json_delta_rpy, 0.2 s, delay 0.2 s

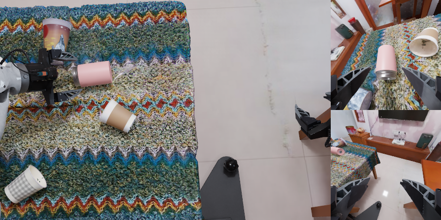R 359 -419 187, 76 29 -58, 35 -94 0, 79. L 514 191 74, 28 -69 -67, -95 -8 -31, 79. Camera 95 -40 1097, 28 -2 -96, -6 -100 0

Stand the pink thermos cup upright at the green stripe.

{"left": {"position": {"x": 3.4, "y": -5.9, "z": -8.3}, "rotation": {"roll": 0.1, "pitch": -0.1, "yaw": 0.1}}}
